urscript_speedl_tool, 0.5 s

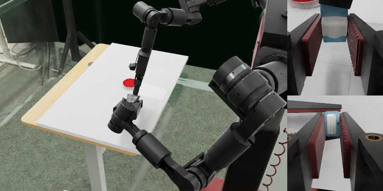R -34 825 1107, -20 98 4, 19 0 98, 13. L -39 865 1100, 17 37 91, 98 0 -18, 23. Camera 915, 0 61 79, 100 0 0

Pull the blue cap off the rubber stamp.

speedl(in_tool([0.001, 0.004, -0.006, 0.00, 0.00, 0.00]), a=5) # right
rq_move(255) # right
speedl(in_tool([-0.016, 0.000, 0.012, 0.00, 0.00, 0.00]), a=5) # left
rq_move(197) # left
